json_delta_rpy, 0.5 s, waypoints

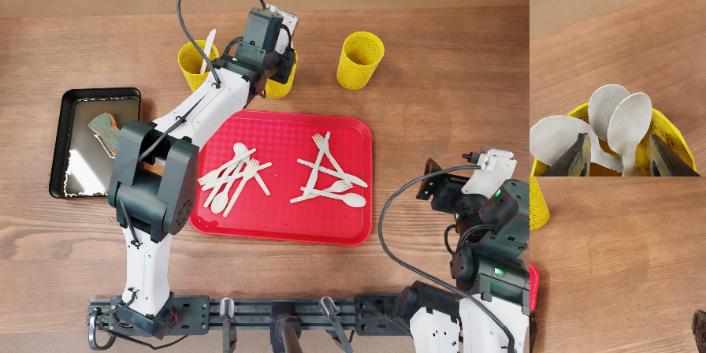R 251 -324 164, 82 -20 -54, -24 -97 0, 95. L 547 -7 114, 67 -31 -67, -42 -91 0, 38. Camera 55 30 790, 29 0 -96, -2 -100 -1

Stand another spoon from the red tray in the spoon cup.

{"right": {"position": {"x": -33.9, "y": -66.4, "z": -2.7}, "rotation": {"roll": 0.1, "pitch": -0.6, "yaw": -17.0}}, "left": {"position": {"x": -22.9, "y": 7.7, "z": 41.0}, "rotation": {"roll": -0.1, "pitch": -0.2, "yaw": -0.7}, "grip": 0.41}}
